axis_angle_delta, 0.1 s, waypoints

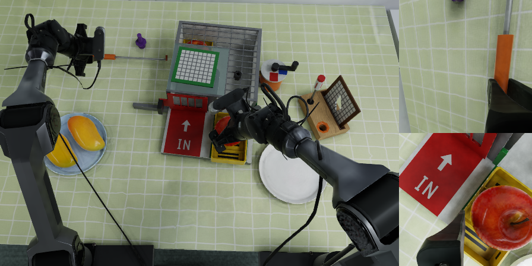R 326 -72 77, 32 21 -92, 55 -83 0, 100. L 569 341 44, 41 -17 -90, -91 2 -42, 16. Camera -6 0 850, 38 2 -92, 4 -100 0

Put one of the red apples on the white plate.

right position: 0.2 0.4 -1.0; rotation: 0.96 -0.27 -0.08 0.5
left position: 0.0 -0.4 0.1; rotation: 0.92 -0.30 -0.26 0.9; gripper: 0.0
